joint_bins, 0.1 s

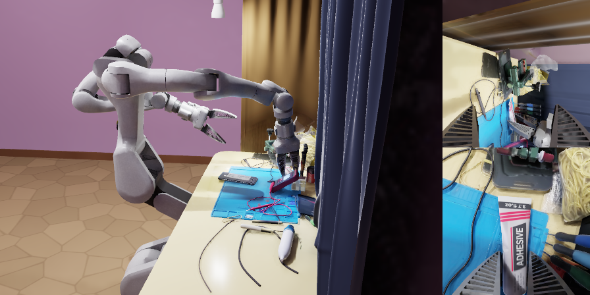R joints 6 4 -114 -44 34 -28 58, 626 71 24, 14 14 -98, 96 22 16, 42. L joints 154 -16 -14 -163 -99 21 26, 360 250 148, 92 -3 -38, 38 -1 93, 119. Camera 530 -1766 802, -10 93 -34, 99 10 0

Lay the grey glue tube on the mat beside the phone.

127 131 127 134 127 130 131 75 128 128 128 128 128 128 128 253
